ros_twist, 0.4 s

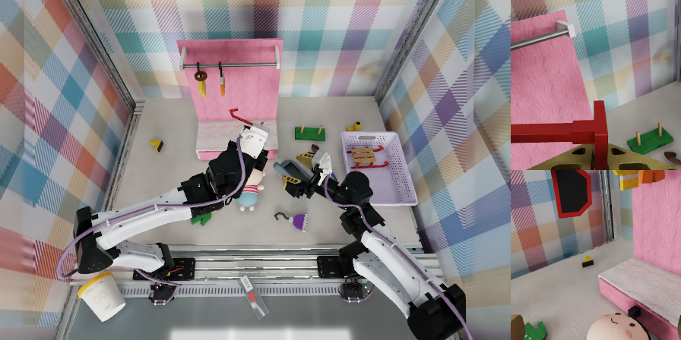R 227 -107 284, 57 82 0, 82 -57 -11, 79. L 275 -10 391, 92 -38 -5, -38 -91 -18, 4. Camera -161 1 954, 50 0 -87, -1 -100 -1

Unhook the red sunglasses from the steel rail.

right_twist: {linear: {x: -0.034, y: 0.030, z: 0.030}, angular: {x: 0.06, y: -0.21, z: 0.09}}
right_gripper: {position: 0.080}
left_twist: {linear: {x: -0.045, y: 0.001, z: 0.003}, angular: {x: -0.33, y: 0.09, z: -0.07}}
left_gripper: {position: 0.000}
